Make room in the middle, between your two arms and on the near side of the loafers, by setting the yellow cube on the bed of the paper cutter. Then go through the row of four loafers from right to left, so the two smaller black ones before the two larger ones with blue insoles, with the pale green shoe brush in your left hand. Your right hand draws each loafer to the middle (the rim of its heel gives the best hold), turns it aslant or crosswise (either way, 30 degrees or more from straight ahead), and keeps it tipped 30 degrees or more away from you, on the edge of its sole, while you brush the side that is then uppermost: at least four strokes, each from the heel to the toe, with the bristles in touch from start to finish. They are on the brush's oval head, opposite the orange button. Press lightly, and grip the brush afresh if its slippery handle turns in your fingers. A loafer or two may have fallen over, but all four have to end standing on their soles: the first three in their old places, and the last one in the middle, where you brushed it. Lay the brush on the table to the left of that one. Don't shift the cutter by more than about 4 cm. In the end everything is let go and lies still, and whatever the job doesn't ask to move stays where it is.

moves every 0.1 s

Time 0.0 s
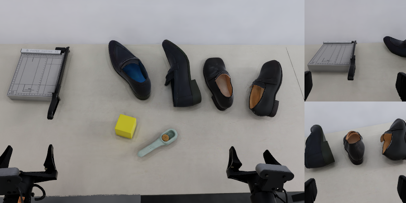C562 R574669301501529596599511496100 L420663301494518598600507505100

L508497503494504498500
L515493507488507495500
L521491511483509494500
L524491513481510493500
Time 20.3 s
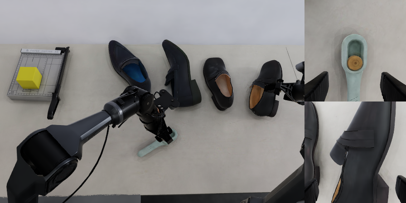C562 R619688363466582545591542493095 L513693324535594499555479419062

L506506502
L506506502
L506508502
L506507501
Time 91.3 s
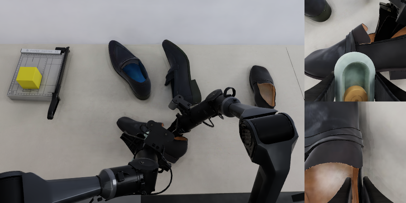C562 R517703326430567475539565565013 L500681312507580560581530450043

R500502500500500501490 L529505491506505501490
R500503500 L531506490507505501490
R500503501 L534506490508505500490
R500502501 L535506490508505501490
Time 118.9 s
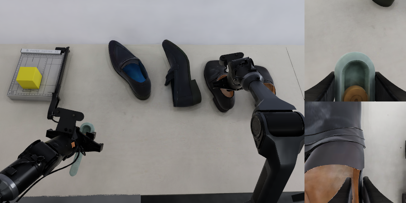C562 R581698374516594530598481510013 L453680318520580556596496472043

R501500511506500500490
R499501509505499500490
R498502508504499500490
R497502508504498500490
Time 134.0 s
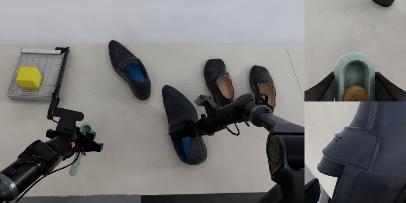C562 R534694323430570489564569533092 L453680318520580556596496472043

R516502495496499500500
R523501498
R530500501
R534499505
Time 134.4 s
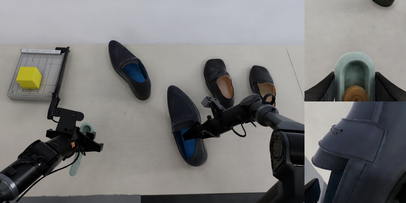C562 R540694321429569486563572529092 L453680318520580556596496472043

R535498508503500497500
R533497509504501496500
R528497509505501496500
R525497508504501496500
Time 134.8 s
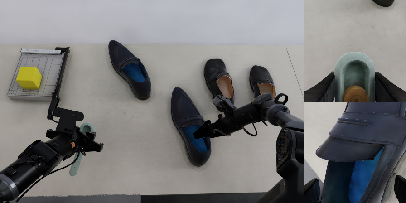C562 R548694323429570488565570529092 L453680318520580556596496472043

R521496507504500496500
R520496507504500496500
R517496505504500496500
R515496505504500496500
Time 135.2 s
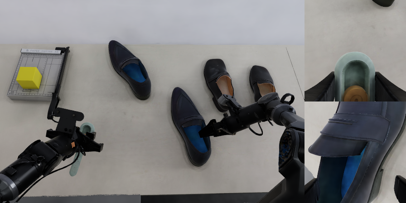C562 R553694324431572490567569529092 L453680318520580556596496472043

R515495505504500496500
R515495505504500496500
R515495505504500496500
R512496505503500497500
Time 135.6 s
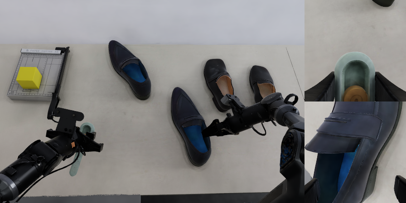C562 R555693324432573492568567530092 L453680318520580556596496472043

R510496505503500497500
R508496504503500498500
R507496504503500498500
R507496504502499498500
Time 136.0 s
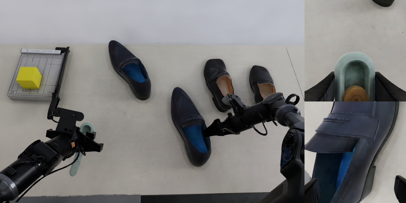C562 R556693325432573492568567530092 L453680318520580556596496472043

R506496504502499497500
R505497502
R503498501
hold
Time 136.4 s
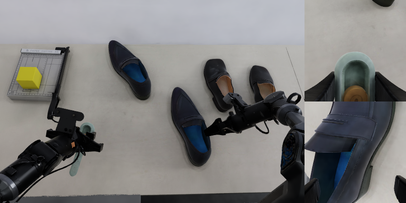C562 R557693325434574493569565532092 L453680318520580556596496472043

hold
hold
hold
hold
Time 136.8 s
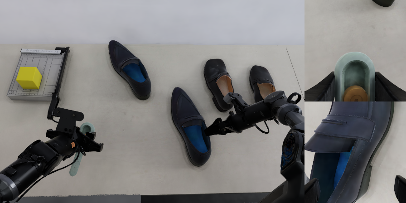C562 R557692326434575493569565532092 L453680318520580556596496472043

R498486497504504495480
R496473494508508489480
R494467491510511484471
R494469492510512481480
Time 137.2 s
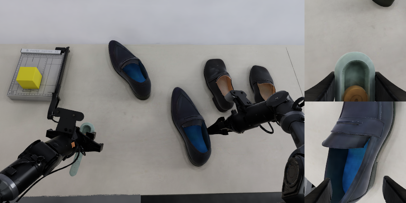C562 R556682323442582504578553532058 L453680318520580556596496472043

R496476492509513480477
R498481492508514480485
R499488493509514480484
R500492495511515481490
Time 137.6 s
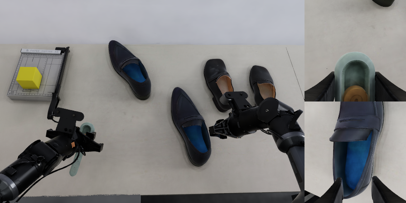C562 R553675319460590515590535526035 L453680318520580556596496472043

R499496499514514484492
R498498502517513486500
R497502504516511488500
R496505504515510489500
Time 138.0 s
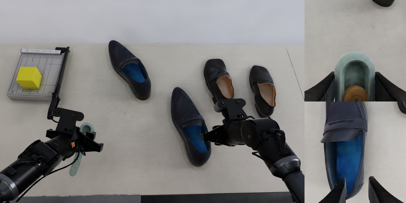C562 R552674316480593531597514518027 L453680318520580556596496472043

R496506504513508490500
R496507503511507491500
R495507504511506492500
R495508504510506492500
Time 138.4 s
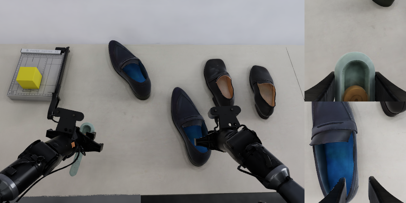C562 R552677315498590543600498508027 L453680318520580556596496472043

R494511506508504496500
R495514508505501499500
R495516508
R493515507501497501500
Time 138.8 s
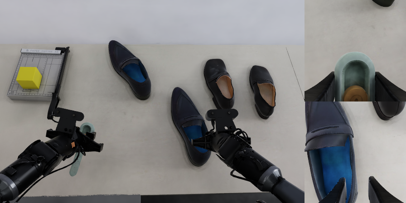C562 R552679316503588548600495504027 L453680318520580556596496472043

R494513506
R495512506
R495513506
R495513506
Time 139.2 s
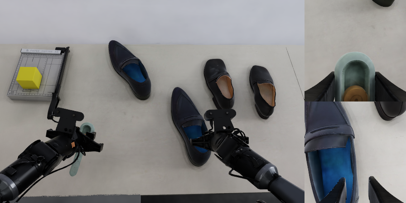C562 R552682317503588548600495504027 L453680318520580556596496472043

R495512505
R495509504
R496507503
R496506503
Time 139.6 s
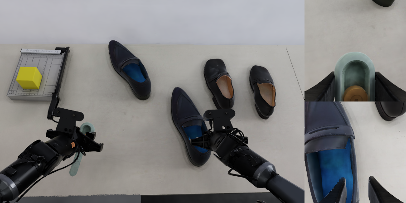C562 R552683318503588548600495504027 L453680318520580556596496472043

R496506502
R495506502
R496505502
R497503501
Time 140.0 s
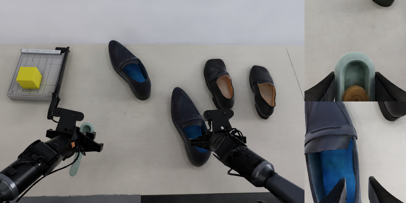C562 R551684318501588548600495506027 L453680318520580556596496472043

hold
hold
hold
R500511505
R500522510
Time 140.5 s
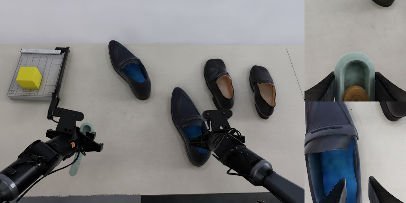C562 R551685319501588548600495506027 L453680318520580556596496472043

R501527512
R501526513
R501521511
R500518510
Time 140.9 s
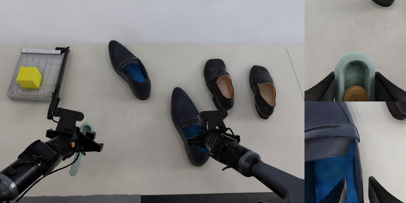C562 R551695323501588548600495507027 L453680318520580556596496472043

R500513507
R501509505
R501504503
R501501501
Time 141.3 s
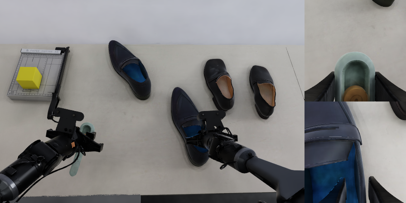C562 R551698324501587549600496507027 L453680318520580556596496472043

R502500500500501500473
R502500500500501500473
R502500500500501500488
R500500500500500500492
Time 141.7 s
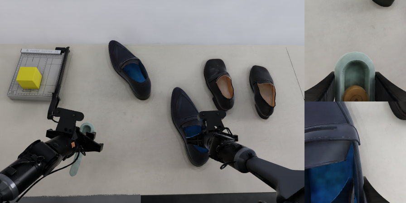C562 R551698324501587548600495506008 L453680318520580556596496472043

R500499500500500500493
R500499500500500500493
R500497500
R500494500
R500488500
R499483501
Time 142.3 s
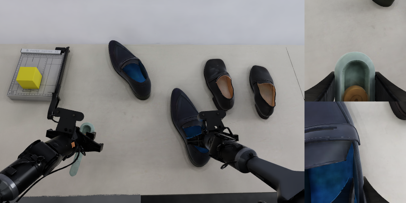C562 R551698324501588547600494508007 L453680318520580556596496472043

R498477502
R497471504502502502493
R495474507504501503493
R493478510505500504493
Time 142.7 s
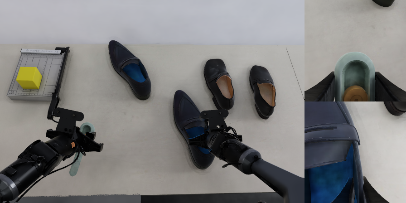C562 R553695322504590544599492507007 L453680318520580556596496472043

R493483510505500504493
R494484510505501503493
R494485510505501503493
R493484511506501503493
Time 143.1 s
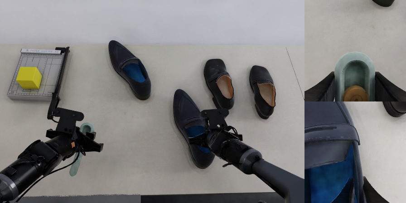C562 R553694322504590544599492507007 L453680318520580556596496472043

R493487509505500503493
R495492506503500502493
R498497503
hold
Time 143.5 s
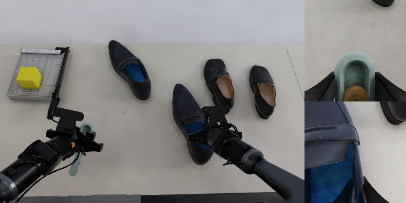C562 R552691324502588548600495505007 L453680318520580556596496472043

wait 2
R502486493
R504473487
R506464481
R504475485
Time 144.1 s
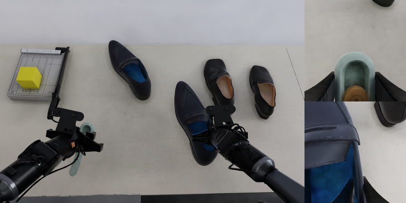C562 R553682321502587549600495506007 L453680318520580556596496472043

R499475486497497502493
R494471487495493503493
R493474489496493503493
R486479498496489506493
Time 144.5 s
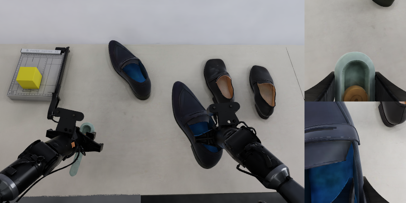C562 R551673317496589546599498513007 L453680318520580556596496472043

R481484506496486508493
R477493509493482510493
R474502509490481511493
R475513506487482512493
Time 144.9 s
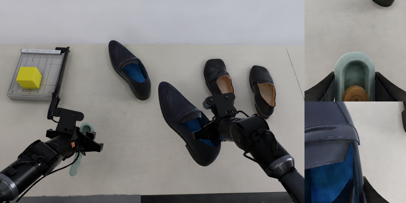C562 R545670320479591537595509530007 L453680318520580556596496472043

R476519502486483513493
R477520502487485516493
R477520502488486518493
R478518505491488521493
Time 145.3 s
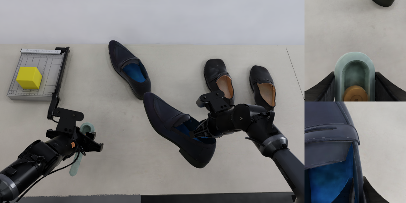C562 R539676320461590519586528543007 L453680318520580556596496472043

R479517506493490524493
R480519504492491524493
R480523500489491524493
R480526495487490523493 L510497499501501501490
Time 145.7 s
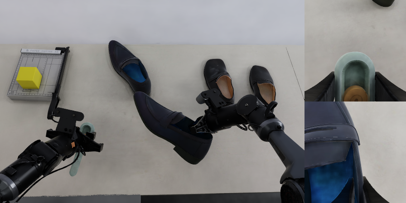C562 R535682324441581509573548548007 L453680318520580556596496472043

R479527491485488524493 L520494497503503502490
R479525490485488524493 L531490496505504504490
R479523490485489524493 L537489497505504506490
R483512492489492519493 L526492499504502505490
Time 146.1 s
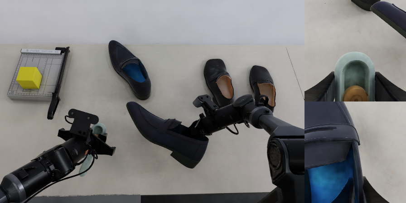C562 R532692323429570492559565548007 L462677317521578559594501466043

R487506493493496514493 L527493499504502505490
R490504493495498510493 L531493499504504507490
R491506493496499509493 L538492498505505508490
R491503493496500509493 L526494500504503506490
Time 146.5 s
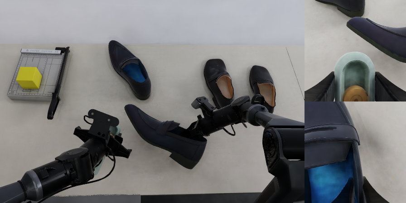C562 R531697323426566487553569549007 L475673316520577561591508460043

R492504493496500508493 L526497499505502506490
R492505492495500508493 L530499498505503507490
R492507491495500507493 L538498497507504507490
R492504490495501507493 L527498498505502505490
